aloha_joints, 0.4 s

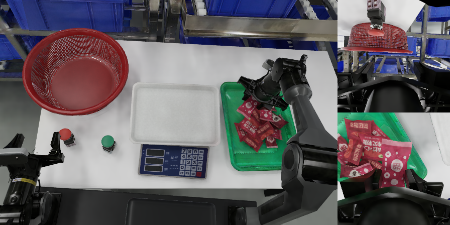R joints -3 104 -79 1 65 25, 366 -318 146, 11 -1 -99, 48 88 5, 39. L joints 3 0 3 6 21 -9, 174 320 149, 95 12 -30, -14 99 -5, 86. Camera -26 4 857, 41 -6 -91, 7 -99 10
[0.045, 0.000, 0.045, 0.101, 0.365, -0.151, 1.00, -0.059, 1.819, -1.376, 0.013, 1.136, 0.435, 0.46]

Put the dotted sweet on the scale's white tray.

[0.045, 0.000, 0.045, 0.101, 0.365, -0.151, 1.00, 0.129, 1.782, -1.310, 0.015, 1.098, 0.611, 0.39]
